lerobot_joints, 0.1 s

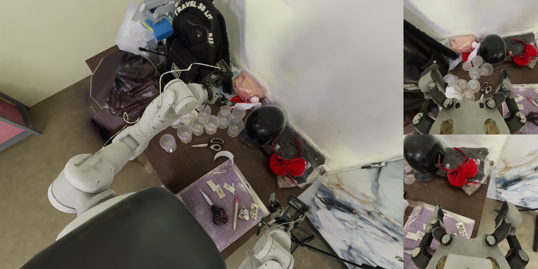R joints -89 -74 90 -127 -74 1 64, 457 -242 175, 81 12 -57, 16 -99 1, 120. L joints 54 -68 -83 -112 64 8 -80, 560 245 316, 81 -13 -58, -16 -99 0, 120. Camera 206 0 997, 22 24 -95, 74 -67 0
{"right_j1.pos": -88.7, "right_j2.pos": -73.8, "right_j3.pos": 90.3, "right_j4.pos": -127.4, "right_j5.pos": -74.2, "right_j6.pos": 0.7, "right_j7.pos": 64.4, "right_grip.pos": 100, "left_j1.pos": 54.0, "left_j2.pos": -68.5, "left_j3.pos": -83.3, "left_j4.pos": -112.1, "left_j5.pos": 64.1, "left_j6.pos": 7.8, "left_j7.pos": -79.9, "left_grip.pos": 100}

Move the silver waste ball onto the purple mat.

{"right_j1.pos": -88.7, "right_j2.pos": -73.8, "right_j3.pos": 90.3, "right_j4.pos": -127.4, "right_j5.pos": -74.2, "right_j6.pos": 0.7, "right_j7.pos": 64.4, "right_grip.pos": 100, "left_j1.pos": 55.5, "left_j2.pos": -68.3, "left_j3.pos": -83.4, "left_j4.pos": -113.0, "left_j5.pos": 62.4, "left_j6.pos": 5.8, "left_j7.pos": -78.5, "left_grip.pos": 95}
